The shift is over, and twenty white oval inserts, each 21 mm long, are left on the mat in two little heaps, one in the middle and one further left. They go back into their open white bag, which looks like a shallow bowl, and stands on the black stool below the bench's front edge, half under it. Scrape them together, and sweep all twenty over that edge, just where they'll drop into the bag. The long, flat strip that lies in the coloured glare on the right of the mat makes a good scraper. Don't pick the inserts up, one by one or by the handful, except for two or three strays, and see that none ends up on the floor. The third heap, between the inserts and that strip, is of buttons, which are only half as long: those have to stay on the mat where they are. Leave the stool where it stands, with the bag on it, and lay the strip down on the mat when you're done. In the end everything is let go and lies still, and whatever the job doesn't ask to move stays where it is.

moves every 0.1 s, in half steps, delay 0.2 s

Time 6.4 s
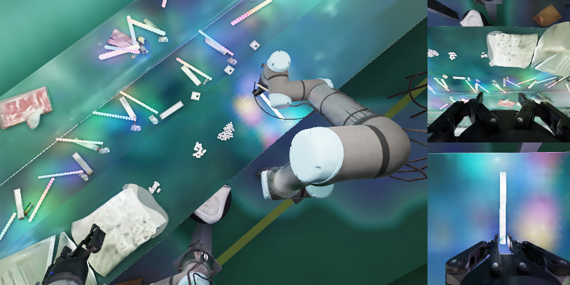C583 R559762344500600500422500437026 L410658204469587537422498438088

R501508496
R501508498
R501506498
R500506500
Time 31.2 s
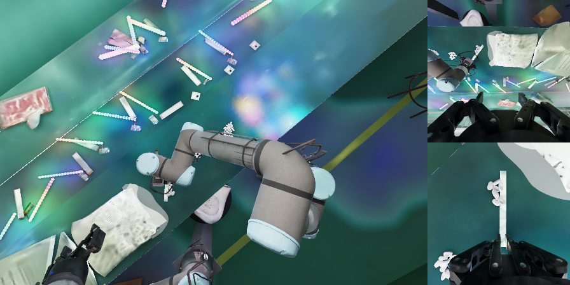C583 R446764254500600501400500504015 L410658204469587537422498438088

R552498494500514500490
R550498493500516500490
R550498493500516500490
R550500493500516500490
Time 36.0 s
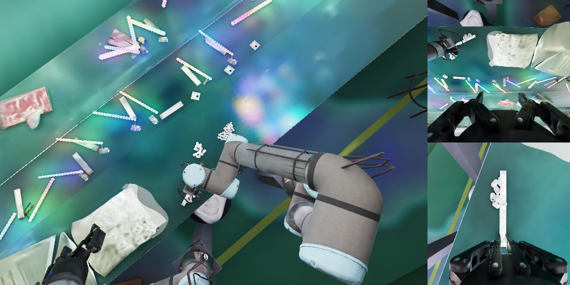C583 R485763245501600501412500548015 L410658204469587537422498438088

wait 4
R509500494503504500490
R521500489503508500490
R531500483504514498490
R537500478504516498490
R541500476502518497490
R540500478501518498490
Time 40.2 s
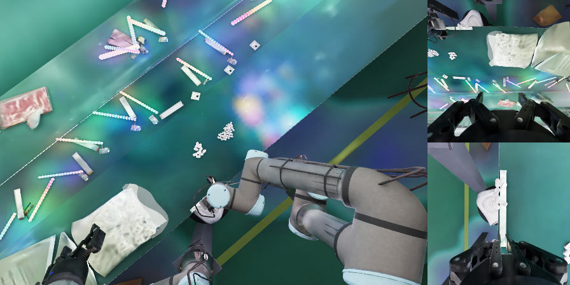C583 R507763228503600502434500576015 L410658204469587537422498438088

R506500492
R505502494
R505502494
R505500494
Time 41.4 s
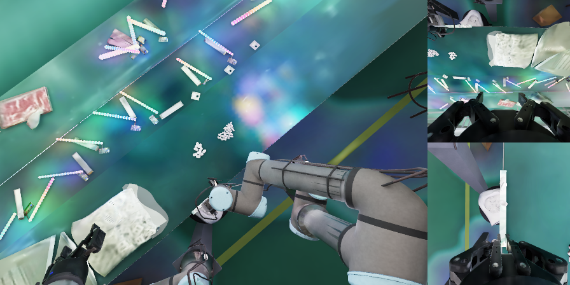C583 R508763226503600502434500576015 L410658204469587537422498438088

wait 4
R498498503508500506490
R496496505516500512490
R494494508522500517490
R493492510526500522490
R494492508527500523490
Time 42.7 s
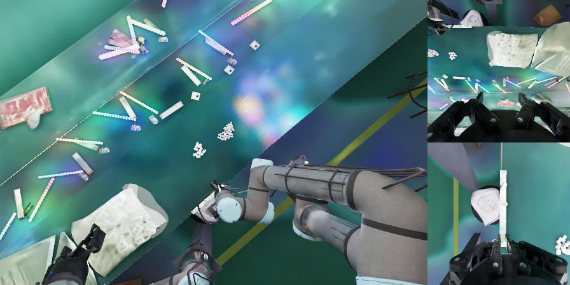C583 R508762226492598516435483574015 L410658204469587537422498438088

R500496500531498526490
R500496500531498526490
R501498498529498527490
R501498498528500526490
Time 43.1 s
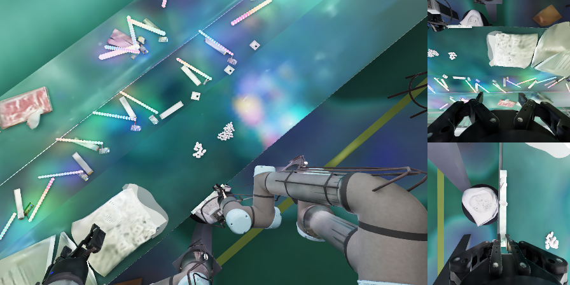C583 R508762226481594528437466570015 L410658204469587537422498438088

R501498498528500526490
R503498500529500525490
R503496500531498526490
R503496500531498526490
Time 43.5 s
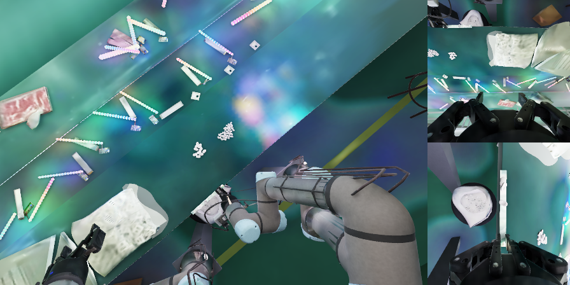C583 R508762226472588538441453566015 L410658204469587537422498438088

R503496500531498526490
R501498498531498526490
R501498498531500526490
R501498498523500520490
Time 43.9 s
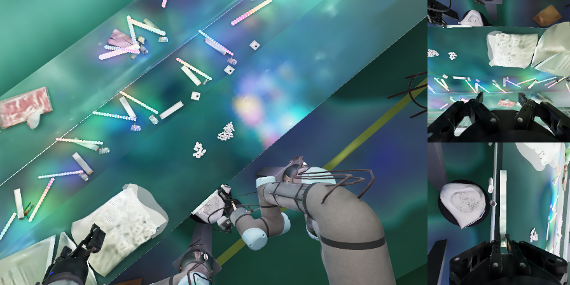C583 R508761226462578549447438558015 L410658204469587537422498438088

R502498501515500514490
R502500501508500509490
hold
hold
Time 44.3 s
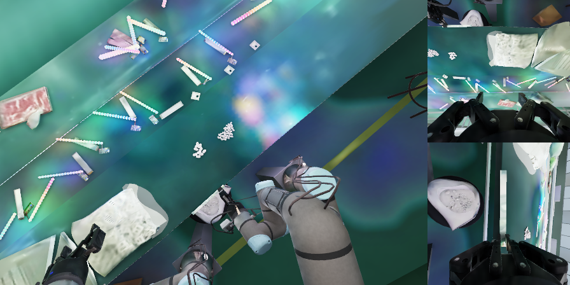C583 R508761225455569556453428551015 L410658204469587537422498438088

hold
hold
hold
hold
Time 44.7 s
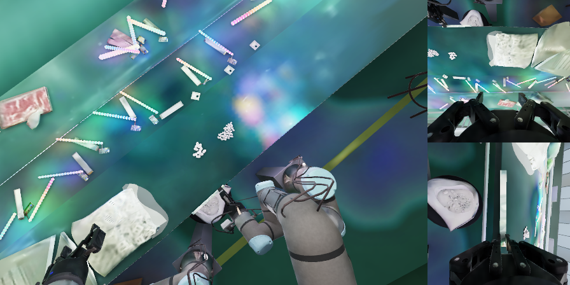C583 R508761226454568557454427550015 L410658204469587537422498438088

hold
hold
R497498500492500491490
R496496502484500485490
R495494504476500479490
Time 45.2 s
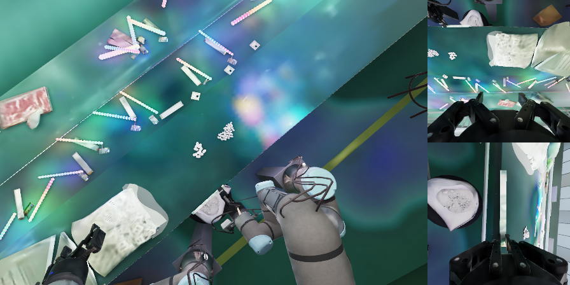C583 R508761226454568557454427550015 L410658204469587537422498438088

R494494505471502475490
R494492505469502474490
R492492507468502473490
R494492505468502473490
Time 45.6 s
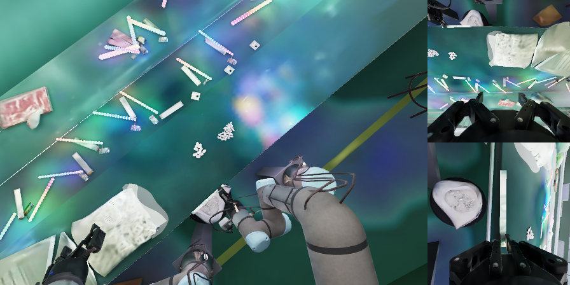C583 R508761226460576551448435556015 L410658204469587537422498438088

R494492505468502473490
R494490505466502472490
R492490507465502473490
R492490507465502473490
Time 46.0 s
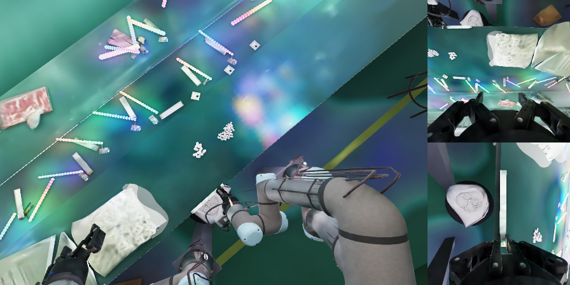C583 R508761227469585543443447563015 L410658204469587537422498438088

R492490507465502473490
R491488506467502475490
R491488506468502473490
R491488506468502473490
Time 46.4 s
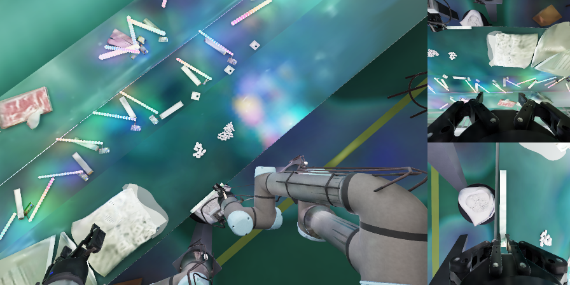C583 R507760228480593530438464570015 L410658204469587537422498438088

R494488505468502473490
R494488505466502472490
R494488505465502473490
R494490505473500479490
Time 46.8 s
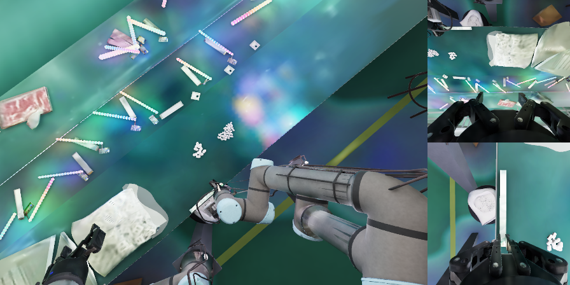C583 R506759228493598516435483574015 L410658204469587537422498438088

R495492504483500487490
R496494502490500493490
R496496502
R497498500
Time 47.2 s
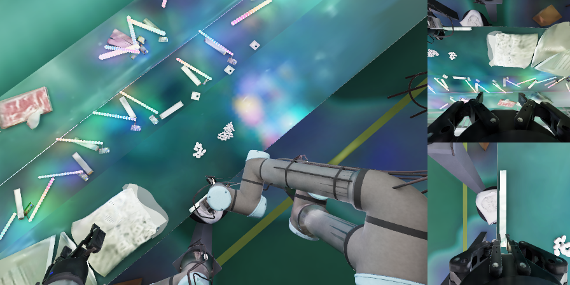C583 R506758229502600504435498576015 L410658204469587537422498438088

hold
hold
hold
hold
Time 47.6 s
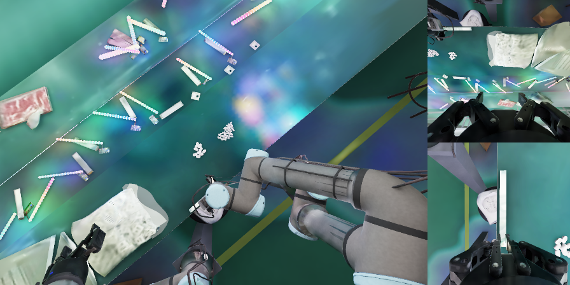C583 R506758229503600503435500576015 L410658204469587537422498438088

hold
R500500507500506500490
R495500526500520500490
R493500555499542502490
R492500587499568502490
R493500618500592503490
R498500644500612503490
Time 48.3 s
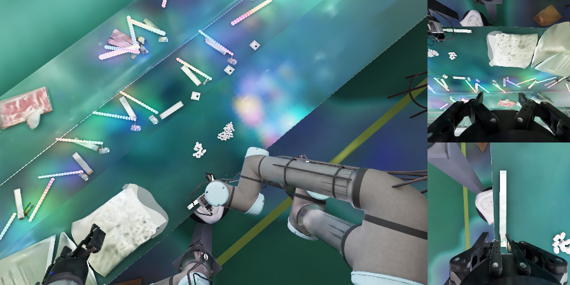C583 R505758232503600502441500581015 L410658204469587537422498438088

R505498662500624503490
R513498671500630503490
R521498667499628502490
R527500656499620502490
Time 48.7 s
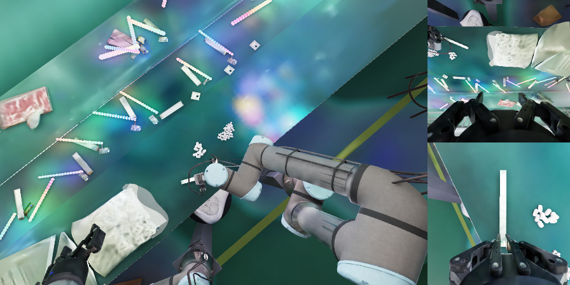C583 R505758248503600501480500598015 L410658204469587537422498438088

R529500633499602502490
R526500601499578502490
R519500565500552500490
R512500537500530500490
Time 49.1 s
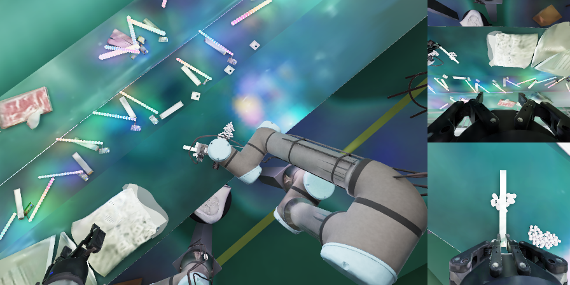C583 R507757266502600500529500596015 L410658204469587537422498438088

R505500519500516500490
R503500510500508500490
R502500504
hold
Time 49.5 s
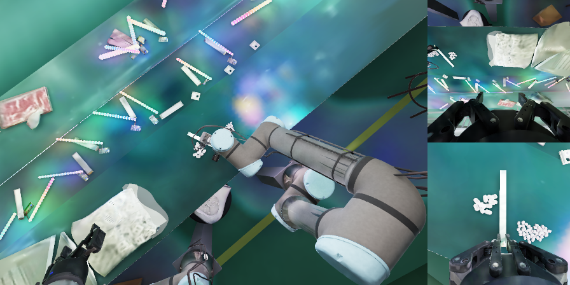C583 R509757272502600499544500590015 L410658204469587537422498438088

hold
hold
hold
hold
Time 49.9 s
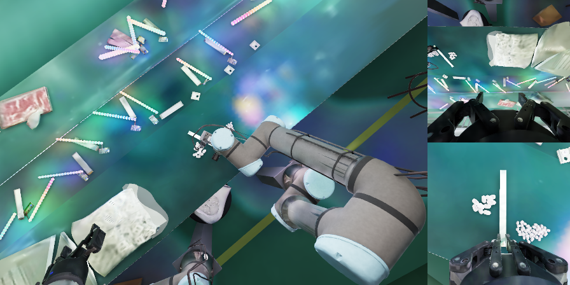C583 R509757273502600499546500589015 L410658204469587537422498438088

R502512501
R502524504
R504536505500500497490
R502536504
R502534501
R500524497
R498516493
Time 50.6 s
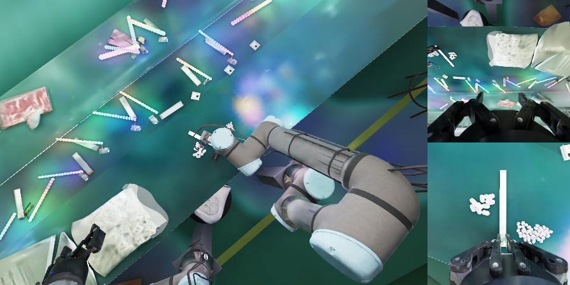C583 R509761273502600499546500589015 L410658204469587537422498438088

R492510481
R486506472
R482504464
R480502460500498500490
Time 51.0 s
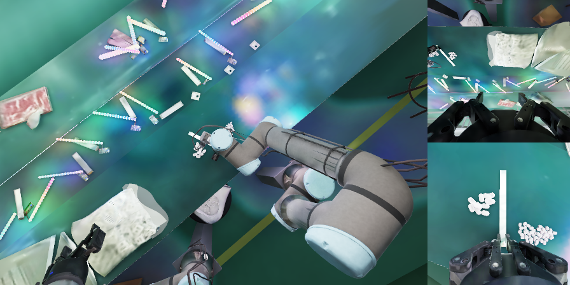C583 R509763273503600499546500589015 L410658204469587537422498438088

R477500457
R477500457
R480500467
R481500465500494500490
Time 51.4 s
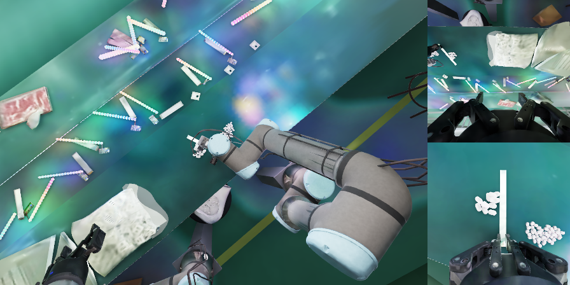C583 R507763268503600499546500589015 L410658204469587537422498438088

R481500465500490500490
R479500461498486499490
R479500459498484499490
R478500456498484499490
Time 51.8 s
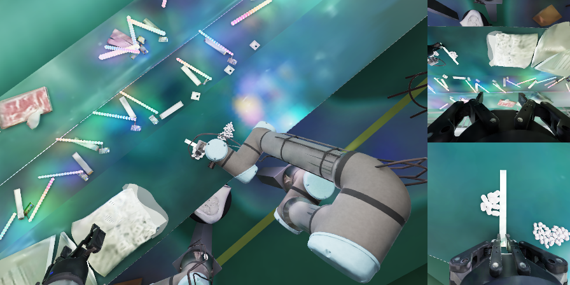C583 R504763264503600499544500590015 L410658204469587537422498438088

R478500456500484500490
R479500459500486500490
R482500458500482500490
R482500458500480500490
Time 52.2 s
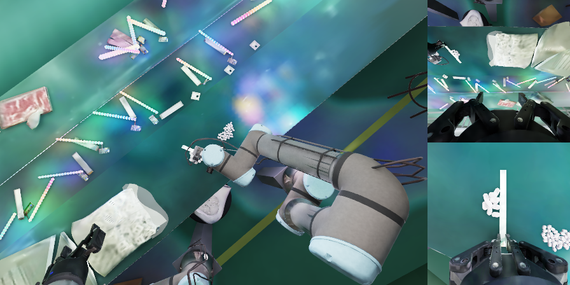C583 R502763259503600498538500592015 L410658204469587537422498438088

R481500455500476500490
R482500454500476500490
R482500454500476500490
R485500453500474500490
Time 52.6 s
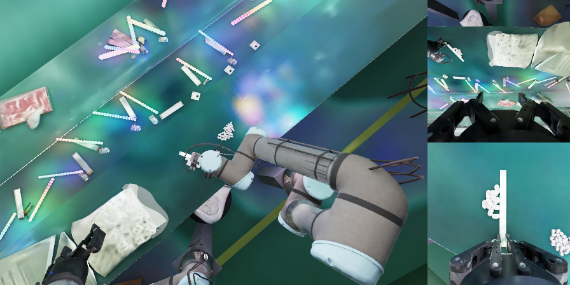C583 R500763254503600499531500595015 L410658204469587537422498438088

R486500452500470500490
R488500453500468500490
R490500454500468500490
R492500458501468498490
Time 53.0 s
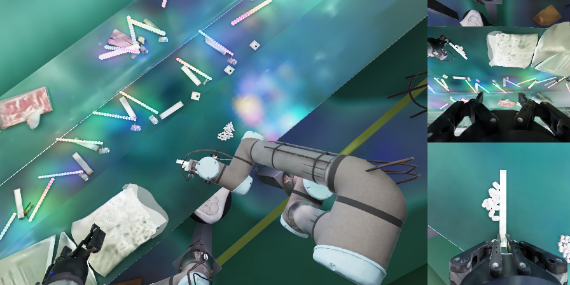C583 R498763248503600499521500598015 L410658204469587537422498438088

R492500461501470498490
R495500464501470498490
R495500466500472500490
R496500472500476500490
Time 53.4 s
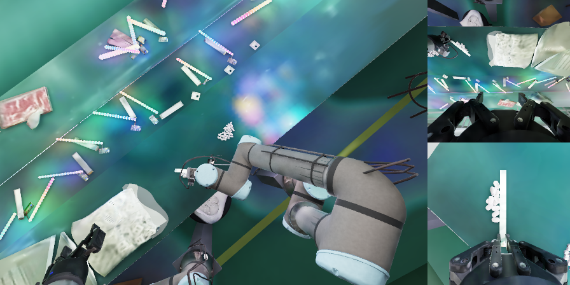C583 R497763243504600499508500600015 L410658204469587537422498438088

R497500475500476500490
R498500476500478500490
R499500479500478500490
R499500479500480500490
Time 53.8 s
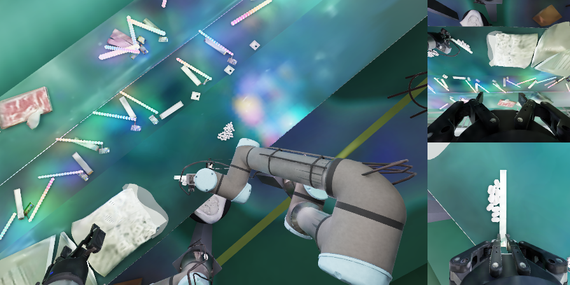C583 R497763239504600500497500600015 L410658204469587537422498438088

R499502482500482500490
R501502483500482500490
R499500484500484500490
R500500487500488500490
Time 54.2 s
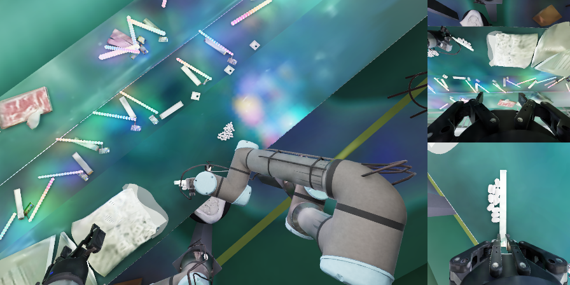C583 R497763237504600500489500599015 L410658204469587537422498438088

R500500490500488500490
R500500490500488500490
R502500491500488500490
R502500491502488501490
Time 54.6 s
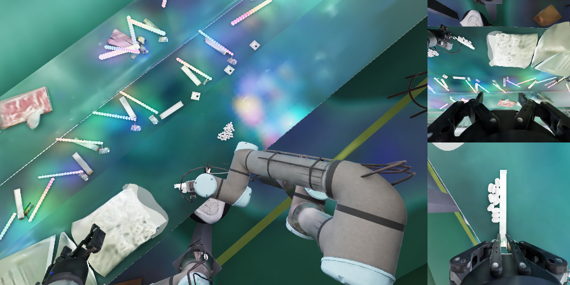C583 R496763235504600500484501599015 L410658204469587537422498438088

R502500491503490500490
R502500491503490500490
R502500491500490500490
R502500491500490500490
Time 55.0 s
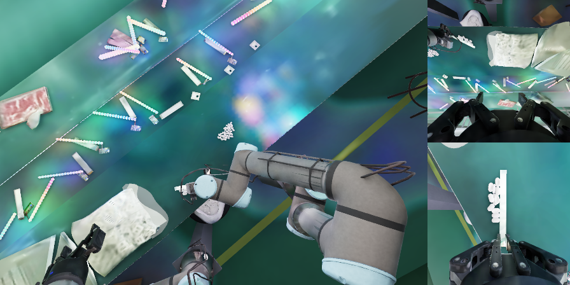C583 R497763234504600500480501598015 L410658204469587537422498438088

R502500491500490500490
R502500491500490500490
R502500491500490500490
R502500491500490500490
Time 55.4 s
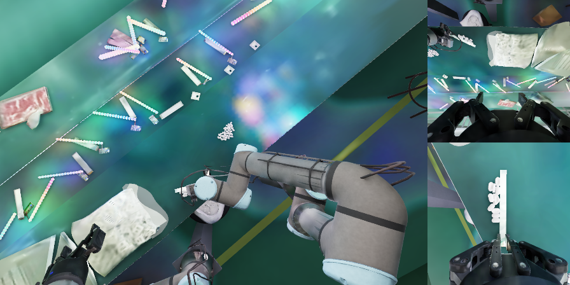C583 R497763233504600501475500597015 L410658204469587537422498438088

R502500491500490500490
R502500494500492500490
R501500496
hold
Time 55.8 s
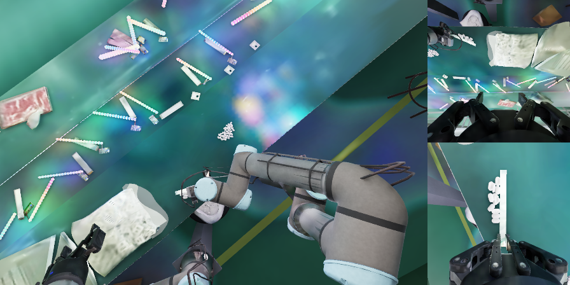C583 R497763232504600501472500596015 L410658204469587537422498438088

hold
hold
hold
hold
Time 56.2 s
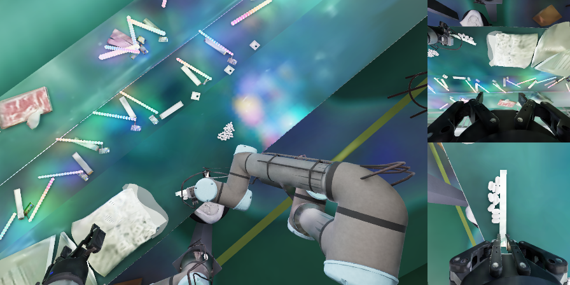C583 R497763232504600501470500595015 L410658204469587537422498438088

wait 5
R502500507
R505500514
R517500518
R527500518
R537500518
R542500517
R545500517
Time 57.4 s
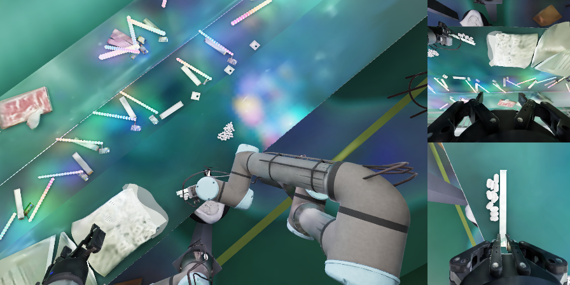C583 R498763233504600501470500595015 L410658204469587537422498438088

R545500517
R543500516
R543500516
R545500514
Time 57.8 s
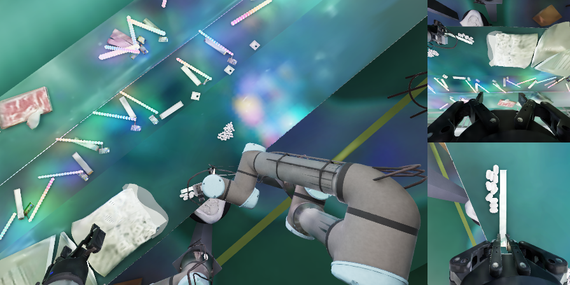C583 R504763235504600501470500595015 L410658204469587537422498438088

R545500514
R546500515
R546500515
R548500516
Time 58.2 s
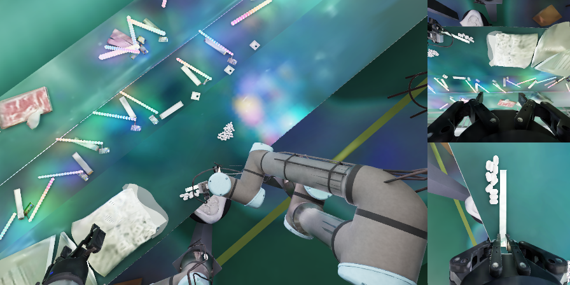C583 R509763237504600501470500595015 L410658204469587537422498438088

R548500516
R540500513
R530502507
R520502500
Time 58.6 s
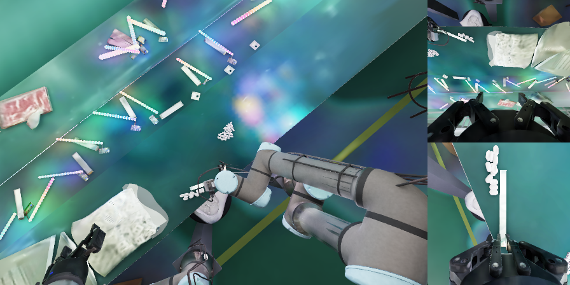C583 R515763239504600501470500595015 L410658204469587537422498438088

R511502498500488500490
R504500498500474500490
R500500497501460498490
R497500498501450498490
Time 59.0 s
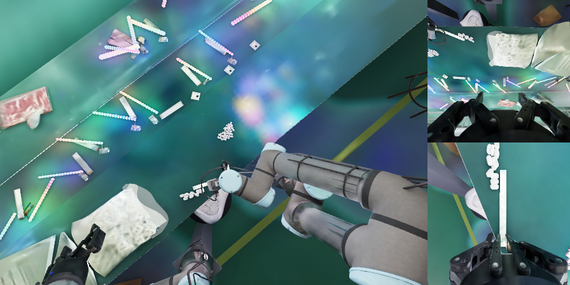C583 R517763239504600501468500595015 L410658204469587537422498438088

R496500499501446498490
R494500501500444500490
R497500498500454500490
R500500493500464500490
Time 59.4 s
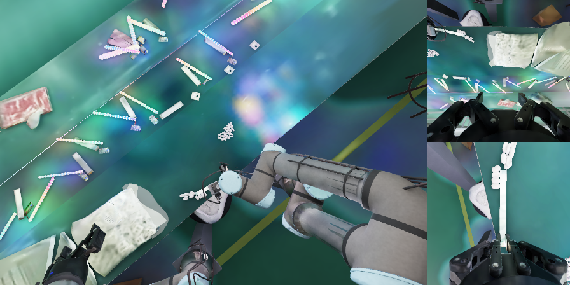C583 R518763239504600502451500587015 L410658204469587537422498438088

R506500489500476500490
R511500486500486500494
R512500484500492500500
R500500500500500500500
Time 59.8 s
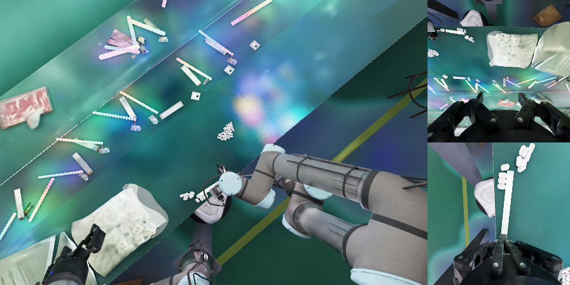C583 R517763239504600503438500579002 L410658204469587537422498438088

R500500500
hold
hold
hold
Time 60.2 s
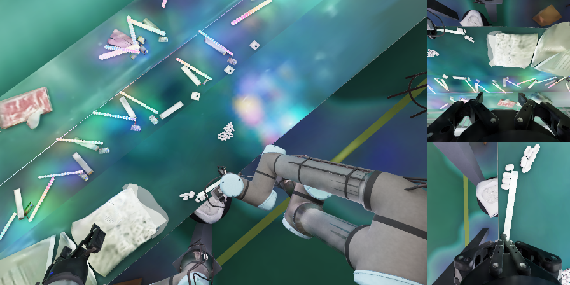C583 R518763238503600503436500577000 L410658204469587537422498438088

hold
R498494503499504502540
R496488505496510505540
R497488508496512505540
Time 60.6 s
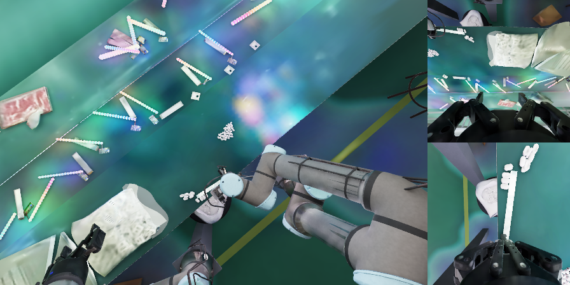C583 R518763238503600503437500578000 L410658204469587537422498438088

R497488508496512505539
R498492506496512505524
R498496506498510503508
R499498504498510503500
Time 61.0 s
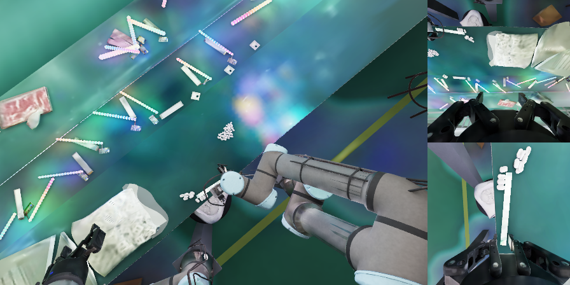C583 R517762239502600502440500580037 L410658204469587537422498438088

R499498504498510503500
R499500504498508503500
R500500503499506502500
hold
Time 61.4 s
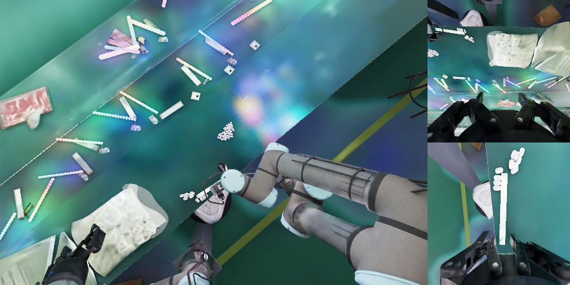C583 R517761240501600501444500583041 L410658204469587537422498438088

hold
hold
hold
R501502498500500500486
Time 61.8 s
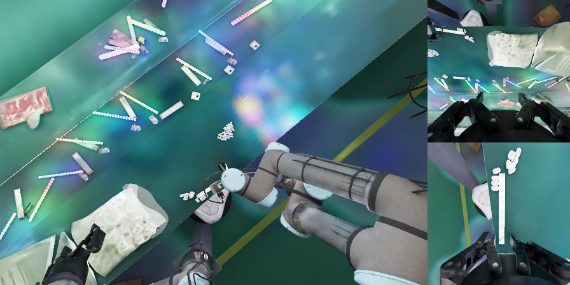C583 R517761240500600500446500584041 L410658204469587537422498438088

R501504498500500500486
R500506500500500500486
R500506500
R500508500
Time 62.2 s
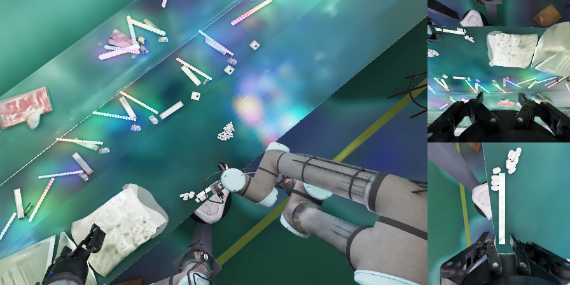C583 R517761240500600501446500584034 L410658204469587537422498438088

R500508500
R500508500
R500508500
R500508500
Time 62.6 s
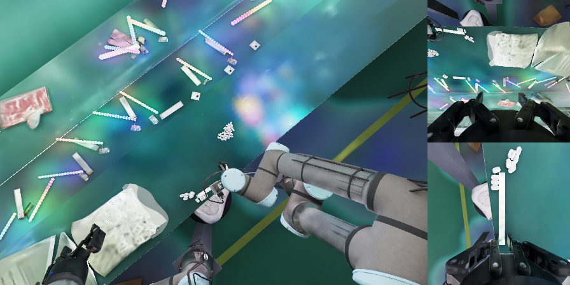C583 R517762240500600501446500584026 L410658204469587537422498438088

R500508500
R500508500
R500508500
R501506498
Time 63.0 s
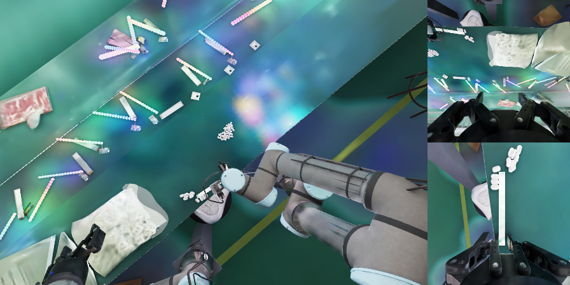C583 R517763240500600501446500584026 L410658204469587537422498438088

R501506498
R501506498
R500506500
R500506500
